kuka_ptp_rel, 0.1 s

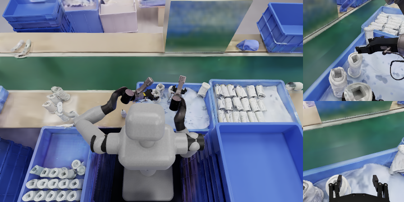R joints 2 5 -12 -128 46 60 -66, 466 -247 184, 80 -29 -53, -34 -94 1, 69. L joints -44 39 56 -117 -65 50 6, 408 -60 189, 39 -72 -57, -87 -49 2, 56. Camera -199 -11 1237, 47 -2 -88, -2 -100 1

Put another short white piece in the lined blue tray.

R: GRIP(70.6)
L: PTP_REL {A1 0.78, A2 -0.04, A3 1.22, A4 0.89, A5 1.60, A6 -1.72, A7 -0.27}
L: GRIP(14.7)
